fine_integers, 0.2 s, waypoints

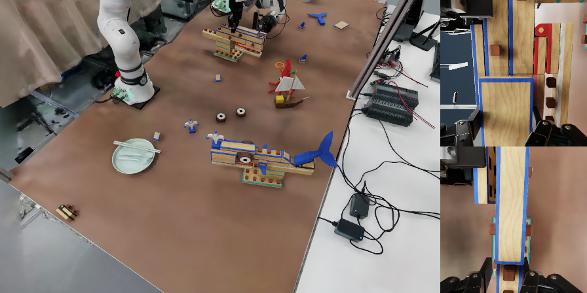R 277 19 173, 1 0 -100, 3 -100 0, 42. L 404 48 146, 0 -100 0, 0 0 -100, 64. Camera 838 -1160 901, -28 50 -82, 88 48 -1
27680,1850,17345,31404,531,102,4175,40356,4809,14551,-61,22186,-22204,6372

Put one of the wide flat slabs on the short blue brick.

27633,1880,17286,31381,560,96,4234,40298,4969,14395,-72,22199,-22172,2412
